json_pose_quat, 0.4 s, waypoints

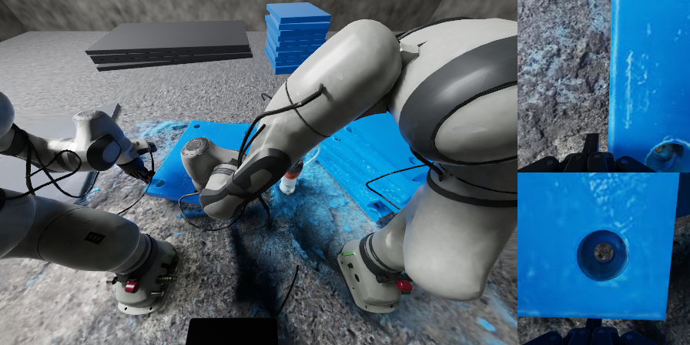R 174 154 87, -1 -1 -100, -17 -99 1, 0. L 309 495 84, 0 1 -100, -18 -98 -1, 0. Camera -106 2 721, 59 0 -81, 0 -100 0
{"right": {"position": [0.174, 0.154, 0.087], "rotation": [0.005, 0.996, -0.085, -0.007], "gripper": 0.000}, "left": {"position": [0.309, 0.495, 0.084], "rotation": [0.006, -0.996, 0.088, 0.000], "gripper": 0.000}}

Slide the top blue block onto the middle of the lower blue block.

{"right": {"position": [0.179, 0.146, 0.088], "rotation": [-0.005, 0.998, -0.065, -0.008]}, "left": {"position": [0.306, 0.487, 0.084], "rotation": [0.003, -0.998, 0.070, 0.002]}}
